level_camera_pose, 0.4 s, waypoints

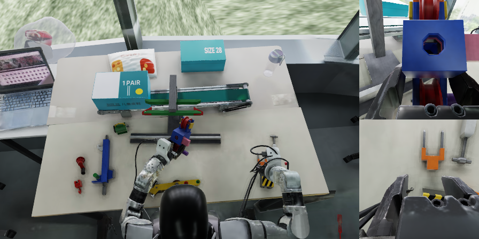R 319 1015 280, -4 91 41, 100 4 1, 44. L -13 977 390, 62 18 77, 79 -20 -58, 50. Camera 1063, -1 90 45, 100 2 0
R580754320496591541600504501044 L497744348562518577579480442050

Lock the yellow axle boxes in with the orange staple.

R583756321501591541600500497044 L497744348562518577579480442008
